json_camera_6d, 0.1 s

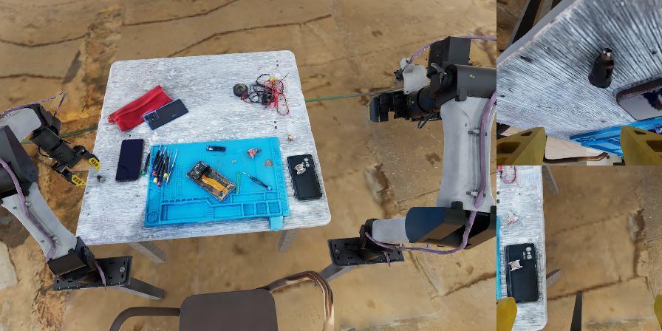R 370 -133 728, -3 1 100, 100 -5 3, 94. L -513 31 935, 42 65 64, 52 -75 41, 51. Camera 896, -1 -48 -88
{"right": {"position": [0.370, -0.133, 0.728], "rotation": [-0.053, -0.999, 0.011, 0.998, -0.052, 0.029], "gripper": 0.094}, "left": {"position": [-0.513, 0.031, 0.935], "rotation": [-0.742, -0.160, 0.652, 0.522, -0.747, 0.411], "gripper": 0.051}}

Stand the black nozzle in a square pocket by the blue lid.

{"right": {"position": [0.369, -0.133, 0.728], "rotation": [-0.053, -0.999, 0.011, 0.998, -0.052, 0.029], "gripper": 0.094}, "left": {"position": [-0.516, 0.029, 0.935], "rotation": [-0.737, -0.186, 0.650, 0.544, -0.734, 0.407], "gripper": 0.050}}
